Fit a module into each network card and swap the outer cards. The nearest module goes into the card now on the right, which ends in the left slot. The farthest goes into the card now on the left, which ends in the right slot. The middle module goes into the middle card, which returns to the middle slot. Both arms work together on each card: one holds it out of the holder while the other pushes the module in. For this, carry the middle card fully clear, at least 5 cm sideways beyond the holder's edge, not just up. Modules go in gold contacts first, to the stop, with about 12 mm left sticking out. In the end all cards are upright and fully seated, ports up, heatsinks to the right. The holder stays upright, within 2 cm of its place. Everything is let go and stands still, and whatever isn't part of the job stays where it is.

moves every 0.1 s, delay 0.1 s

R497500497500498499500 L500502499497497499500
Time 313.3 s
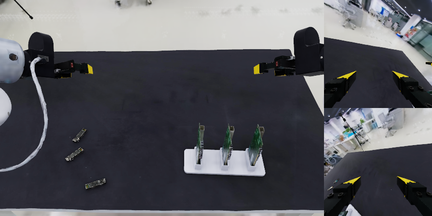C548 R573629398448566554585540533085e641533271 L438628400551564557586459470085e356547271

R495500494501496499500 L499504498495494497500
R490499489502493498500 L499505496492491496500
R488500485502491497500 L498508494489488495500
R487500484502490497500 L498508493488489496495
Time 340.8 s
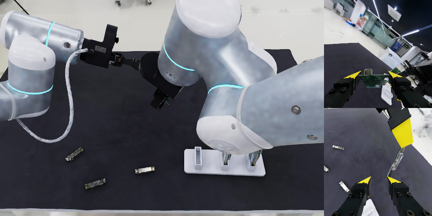C548 R497637375480592534553481583037e585522278 L487626401594535498518448416063e366573297

R484518479495488493505 L486499491516505502490
R484518479495488494500 L487499490516505501490
R486519479495487494500 L487499490517505501490
R486520479495487494500 L487500488517505501490
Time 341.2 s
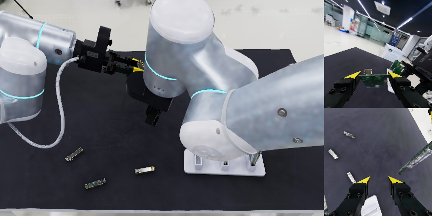C548 R492644367485596524534482592041e584524281 L483625398593537500511472405063e360573294

R486520479495487494500 L487499488516506501490
R485520478494487494500 L487499488516506502490
R485520478494487494500 L487499490517505502490
R485519479494487495500 L492500494509502501490
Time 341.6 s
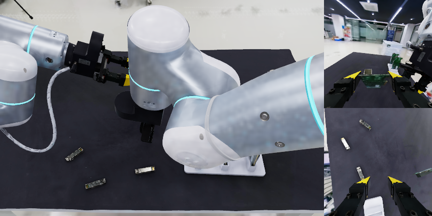C548 R487652358490598515514487598041e582528285 L479625394592539501502498400063e356573290

R485520479494487495500 L496501497
R486519481494488496500 L498501499
R488516484495490496500
R491513487496492497500
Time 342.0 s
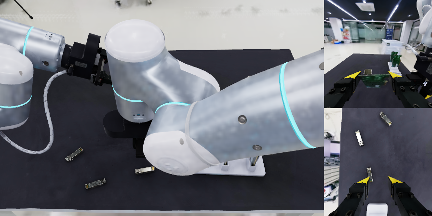C548 R483659351496600506495494600041e578532289 L478625393592539501502499400063e354573288

R493508493498496499500
R495507494498497499505
R497507494498496498505
R496507494498496498500
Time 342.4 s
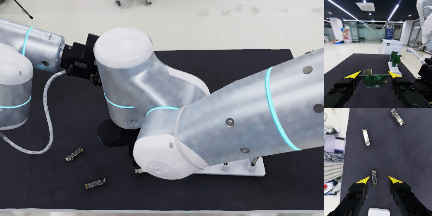C548 R481661348498600503488497599045e576534291 L478625393592539501502499400063e354573288

R496506495498497499500
R497505496498498499500
R498504497498498499500
R498504497499497499500
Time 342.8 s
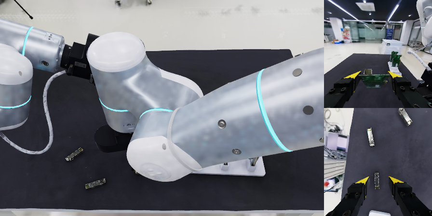C548 R480663346500600500484500599045e574535292 L478625393592539501502499400063e354573288

R498504497
R499504497499498499500
R499502498
hold
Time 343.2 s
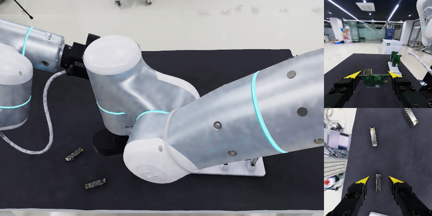C548 R479664345501600500481500598045e573536292 L478625393592539501502499400063e354573288

hold
hold
hold
R501511500499500500488
R501521500500500500488
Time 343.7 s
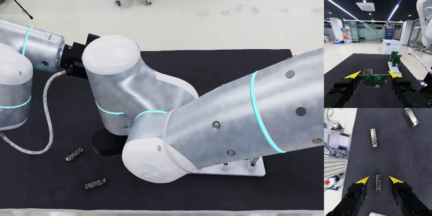C548 R478665345500600499481501598041e573536293 L478625393592539501502499400063e354573288

R503525499500501500489
R505524498499501499495
R505519499
R503515500
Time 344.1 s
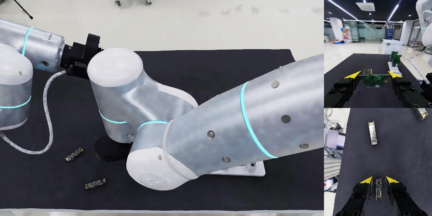C548 R478672345500600499482501598030e571539294 L478625393592539501502499400063e354573288

R502511500
R502508500
R502504500500500500469
R502502500500500500469
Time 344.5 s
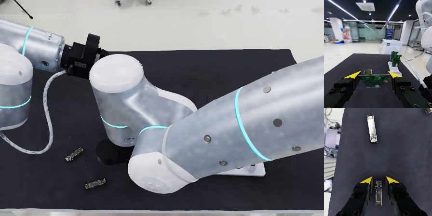C548 R478675345500600499481501598016e570540295 L478625393592539501502499400063e354573288

R503502500500500499484
R503502500500500499488
R503502500500500499488
R503502500500500499488
R502498500
R502493500
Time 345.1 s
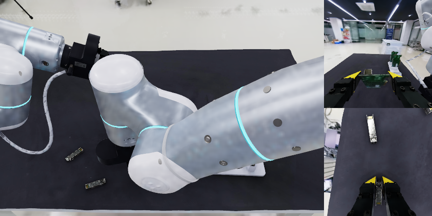C548 R479675345501600499481501598013e570540295 L478625393592539501502499400063e354573288

R501484500
R498476500
R495469501
R495466502
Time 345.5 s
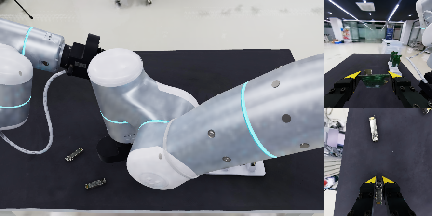C548 R480669344502600498482502598013e572538294 L478625393592539501502499400063e354573288

R495476502
R495487502
R498495500
R499497500
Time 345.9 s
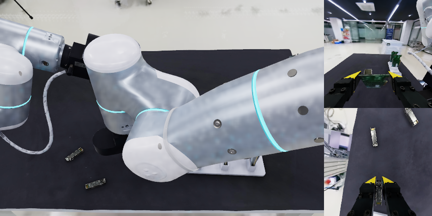C548 R479664345501600499482501598013e574535292 L478625393592539501502499400063e354573288

R499498500
hold
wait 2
R499494504499501504490
R499489509499503507490
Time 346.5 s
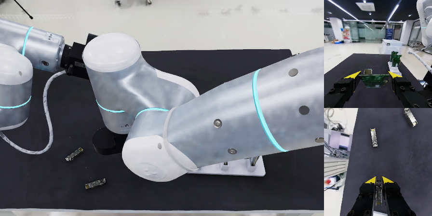C548 R478662345499600499481501598013e576535292 L478625393592539501502499400063e354573288

R502481518499505511490
R504477523498506514490
R505474526498507516490
R505473526498507516490
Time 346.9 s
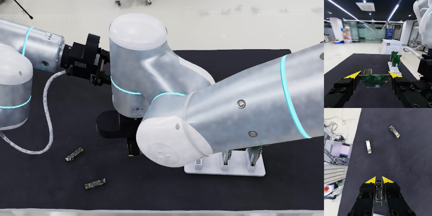C548 R477653352481598498488499599013e585536294 L478625393592539501502499400063e354573288

R505474525497506516490
R504474525497507516490
R505473527498507516490
R505473527498506516490
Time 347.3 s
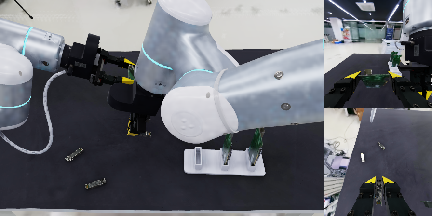C548 R477643361459591498495500600013e597538296 L478625393592539501502499400063e354573288

R504473527497507516490
R504473527497507516490
R504473527496506516490
R504473527496505516490
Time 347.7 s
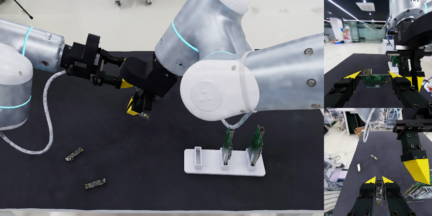C548 R477632369440580498502504600013e607543299 L478625393592539501502499400063e354573288

R503472529496506517490
R503473528495506517490
R503474527495505516490
R503473529495505516490
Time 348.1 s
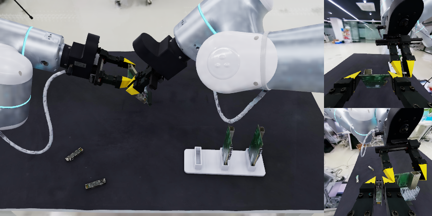C548 R477621379424565498506510599013e616550302 L477625393592539502502499400063e354573288

R503473528495504517490
R503474527494504517490
R503475527494504517490
R503475528494504517490
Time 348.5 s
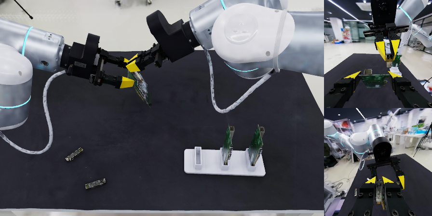C548 R477609388411545499507517598013e621560306 L478625393592539502502499400063e354573288

R501475527494504517490
R500476528494504517490
R492487520495503512490
R486498513496502507490
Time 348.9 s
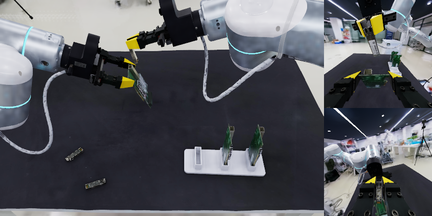C548 R477599398403526501508525597013e623569310 L478625393592539501502499400063e354573288

R483503505498501504490
R485504503499501503490
R491503501
R494505500
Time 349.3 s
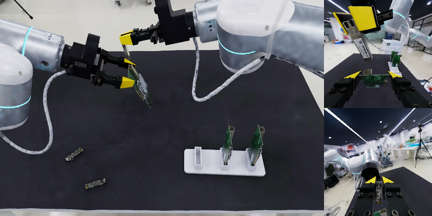C548 R472600399402522502508527596013e620573312 L478625393592539501502499400063e354573288

R497506500
R497507500
R497508500
R498509500
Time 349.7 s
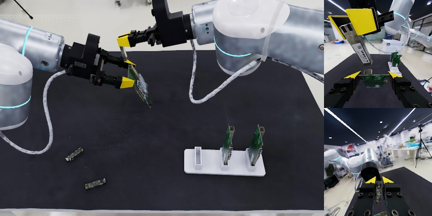C548 R470601399402522502508527596013e619574313 L478625393592539501502499400063e354573288

R498509501
R499508501
R500506501
R501505502
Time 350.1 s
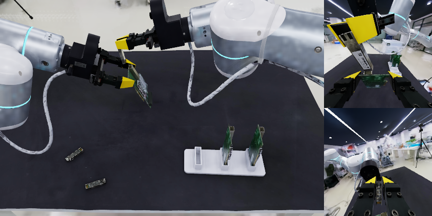C548 R469603398402522501507527596013e618575313 L478625393592539501502499400063e354573288

R502504502
R502504502
R501503501
R501502501
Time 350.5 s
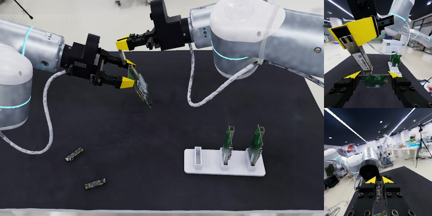C548 R470603399402522502508527596013e618575314 L478625393592539501502499400063e354573288

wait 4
R502501500
R504503500499500501490
R504503500
R503503500
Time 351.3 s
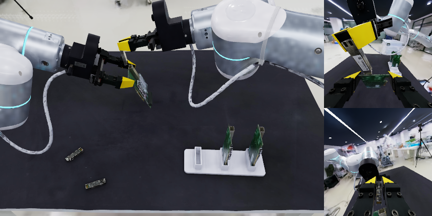C548 R471605400402521502508528596013e619576314 L478625393592539501502499400063e354573288

R502502499
R501502498
R501503498
R501503498
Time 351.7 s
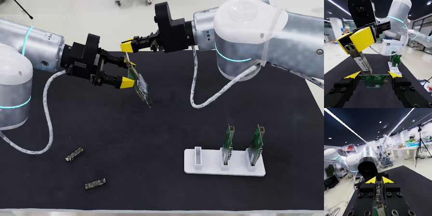C548 R472606400402521502508528596013e620577314 L478625393592539501502499400063e354573288

R500503498
R500502498
R501501500
R502499502
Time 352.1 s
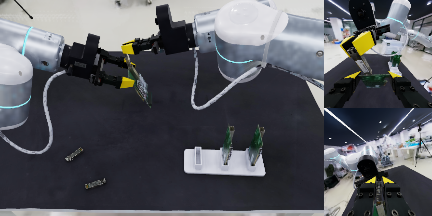C548 R473608400402521502508528596013e620578314 L478625393592539501502499400063e354573288

R503498504
R503498505
R502498503502500500490
R502499502505499498490
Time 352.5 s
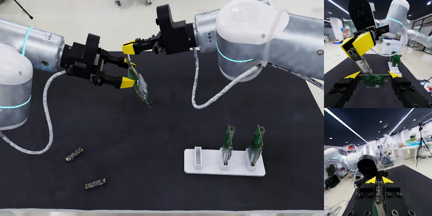C548 R473608400402521501506527596013e620578314 L478625393592539502502499400063e354573288

R501499501507497496490
R500500499508496495490
R500499500508497496490
R500500499507498496490
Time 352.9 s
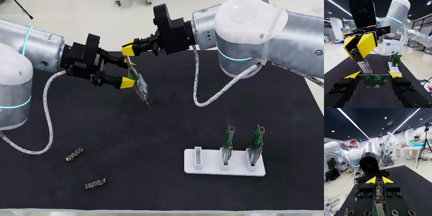C548 R472608399404527497502517598013e620576314 L478625393592539502502499400063e354573288

R500501498507498496490
R500501497508497495490
R500502497507497496490
R500503497506498496490
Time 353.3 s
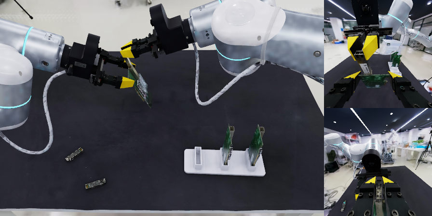C548 R472609397405532496499507600013e619574313 L478625393592539502502499400063e354573288

R500504497505498496490
R500502498503499498490
R500502499502500499490
R500503498
